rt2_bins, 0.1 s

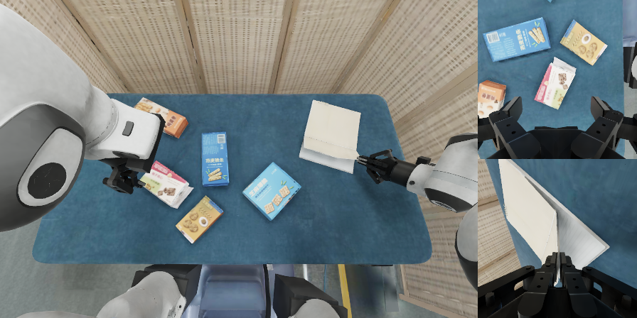R 540 -384 76, 51 56 -65, -72 -13 -68, 4. L 336 252 329, 3 1 -100, -100 0 -3, 85. Camera 222 27 748, 35 5 -94, 15 -99 0

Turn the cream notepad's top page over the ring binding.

0 128 128 128 128 128 128 254 128 128 128 128 128 128 0
